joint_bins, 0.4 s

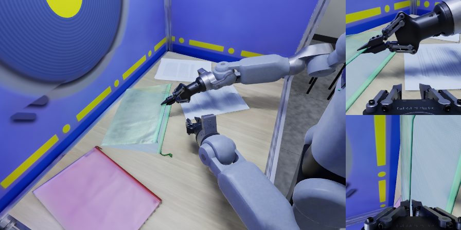R joints -46 58 -9 74 130 -30 6, 596 -66 70, 59 75 -30, -31 -13 -94, 5. L joints 72 -72 -2 -102 -6 26 17, 459 -68 51, 61 -66 -45, -73 -68 1, 30. Camera 213 483 685, 36 -60 -72, -86 -51 -1

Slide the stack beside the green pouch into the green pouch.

134 122 115 130 137 136 126 0 113 123 140 143 122 131 115 76
